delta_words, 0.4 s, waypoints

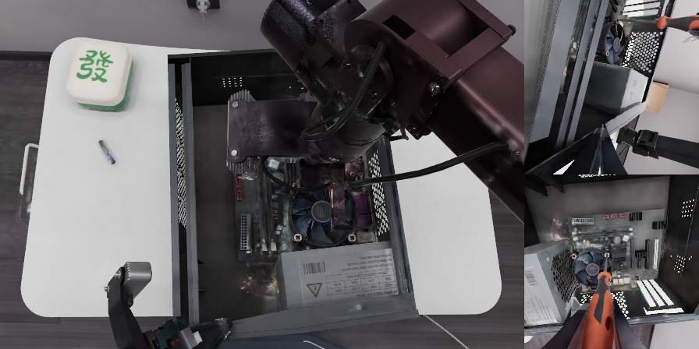R 67 472 150, -8 100 3, 1 -3 100, 22. L -38 526 -27, 73 55 40, 47 -83 28, 0. Camera 706, 1 96 27, 100 -1 0

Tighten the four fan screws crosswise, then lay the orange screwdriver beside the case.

R down 4 ccw 1 close 22 L left 10 down 20 near 5 tipnear 1 tipleft 4
